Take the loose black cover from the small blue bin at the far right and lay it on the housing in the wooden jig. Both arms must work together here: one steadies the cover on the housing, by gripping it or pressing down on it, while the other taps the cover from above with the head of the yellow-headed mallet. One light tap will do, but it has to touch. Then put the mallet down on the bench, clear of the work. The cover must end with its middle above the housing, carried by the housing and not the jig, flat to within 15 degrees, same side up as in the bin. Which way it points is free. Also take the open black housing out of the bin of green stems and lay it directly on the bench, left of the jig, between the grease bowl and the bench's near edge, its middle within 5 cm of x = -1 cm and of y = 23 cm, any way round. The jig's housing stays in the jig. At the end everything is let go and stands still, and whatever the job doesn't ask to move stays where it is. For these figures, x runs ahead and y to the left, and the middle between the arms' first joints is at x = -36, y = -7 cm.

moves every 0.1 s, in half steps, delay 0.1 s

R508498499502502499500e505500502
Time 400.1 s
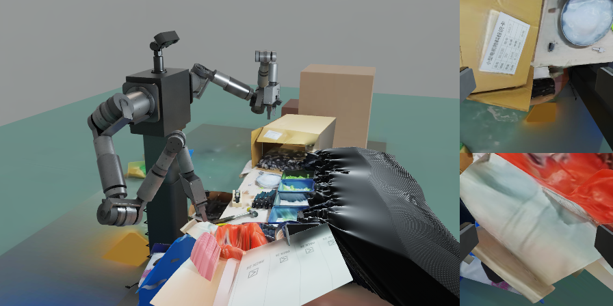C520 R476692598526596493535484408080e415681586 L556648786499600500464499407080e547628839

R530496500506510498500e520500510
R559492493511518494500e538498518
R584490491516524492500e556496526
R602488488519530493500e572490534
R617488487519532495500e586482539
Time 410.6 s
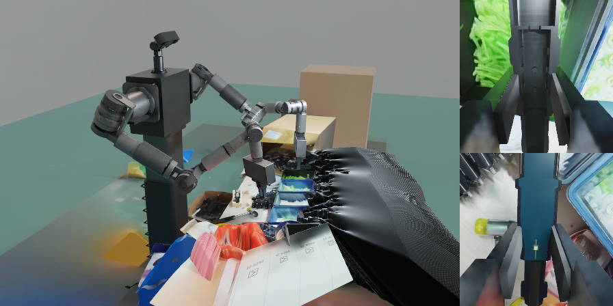C520 R530701668514599507573494432018e459669636 L586698733500600499495499400018e542641797

R362540676499400504500e465536538
R366536640500414506500e471526532
R389526600502434506500e478520523
R432514554501462504500e486512514
R475506520501488502500e496504506
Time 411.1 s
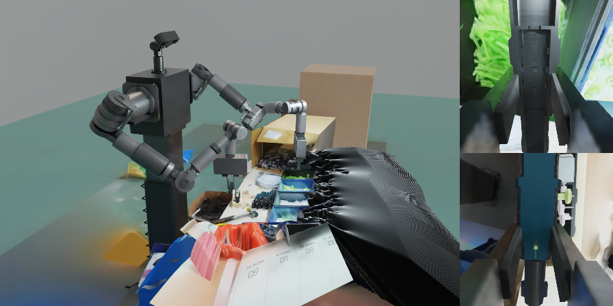C520 R500710701501599514600499496018e453676643 L586698733500600499495499400018e542641797

R497502503
hold
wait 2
L499500503500504500500e500500500
L496502506502514499500e501504508
L489506510501526497500e501508521
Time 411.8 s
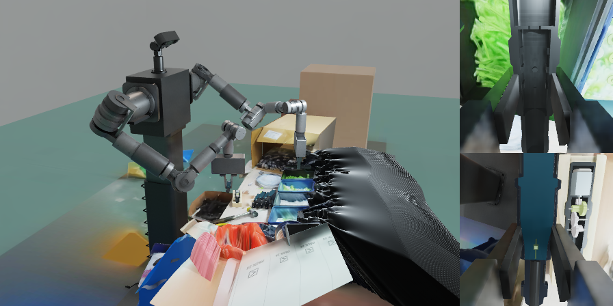C520 R500710701501599514600499496018e452676644 L586698733500600500490500400018e542642799

L480508516501538496500e500516536
L470512524501548496500e500522547
L458516530501558496500e499524556
L447520536503566497500e497524563
L435522543506572498500e495522563
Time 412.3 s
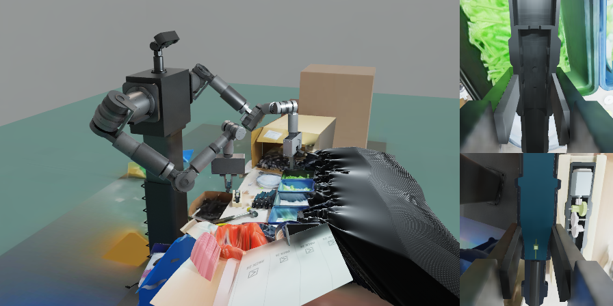C520 R500710701501599514600499496018e452676644 L576701739504600499443501418018e542646810

L423524545504576501500e492522567
L412526551503576503500e489522570
L403526554504576505500e489518570
L398524558505574507500e488514566
L400520560505572507500e486512562
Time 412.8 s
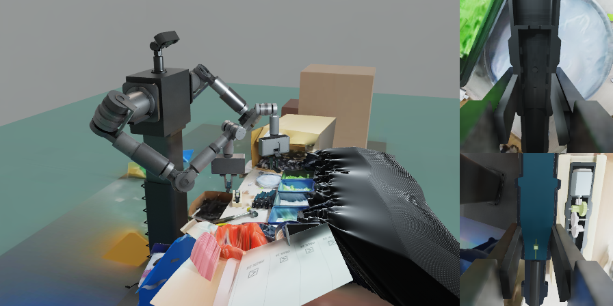C520 R500710701501599514600499496018e452676644 L554706750501600499404501471018e540651825

L403514556503566508500e486510556
L410510552502556510500e486508550
L425508546501546508500e489504540
L445504535500534506500e492502531
L468502522499518504500e494502519
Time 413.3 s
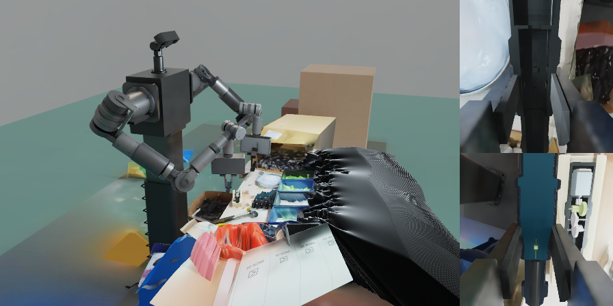C520 R500710701501599514600500496018e452676644 L530709763494600502404494527018e537653837

L488502509501506502500e496502508
L497500503
hold
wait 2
R508504499 L498510501
R516510496 L500520500
